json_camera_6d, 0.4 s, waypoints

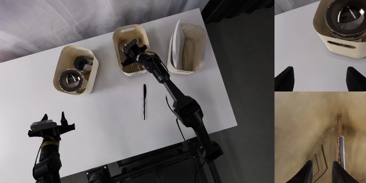R -53 -214 856, -54 -39 75, 73 -65 19, 22. L -354 107 661, -28 -64 71, 95 -10 28, 60. Camera 918, 0 -7 -100
{"right": {"position": [-0.053, -0.214, 0.856], "rotation": [-0.413, -0.652, -0.637, 0.732, -0.653, 0.194], "gripper": 0.022}, "left": {"position": [-0.354, 0.107, 0.661], "rotation": [0.106, -0.759, -0.643, 0.955, -0.103, 0.279], "gripper": 0.060}}

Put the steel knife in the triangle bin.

{"right": {"position": [-0.060, -0.216, 0.837], "rotation": [-0.400, -0.630, -0.666, 0.720, -0.665, 0.197], "gripper": 0.023}, "left": {"position": [-0.354, 0.107, 0.661], "rotation": [0.107, -0.758, -0.644, 0.955, -0.102, 0.279], "gripper": 0.060}}
